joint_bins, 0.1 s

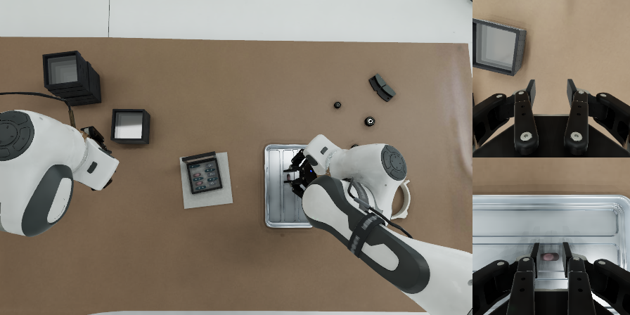R joints -9 14 29 -132 32 150 -97, 505 -168 18, 0 40 -91, 100 -1 0, 28. L joints -5 -3 -11 -125 1 126 63, 526 297 151, 3 1 -100, -97 -23 -3, 44. Camera 427 7 886, 15 -3 -99, 0 -100 3

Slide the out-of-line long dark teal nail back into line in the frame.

131 126 127 127 124 129 138 81 128 128 128 128 128 128 128 128
